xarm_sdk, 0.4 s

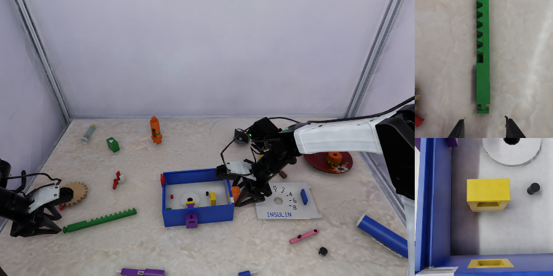R 306 -73 60, -7 56 -83, 99 10 -1, 54. L 229 404 47, 17 -48 -86, -94 -33 0, 34. Camera -169 10 665, 77 0 -64, 0 -100 0
right.set_servo_cartesian([306.0, -73.1, 60.4, -179.4, -34.3, 95.6])
right.set_gripper_position(484)
left.set_servo_cartesian([229.3, 403.7, 46.7, 179.8, -30.4, -70.6])
left.set_gripper_position(308)

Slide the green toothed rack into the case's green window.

right.set_servo_cartesian([306.0, -73.4, 60.3, -179.5, -34.3, 95.8])
right.set_gripper_position(448)
left.set_servo_cartesian([231.2, 395.9, 59.9, 179.8, -34.8, -72.0])
left.set_gripper_position(317)
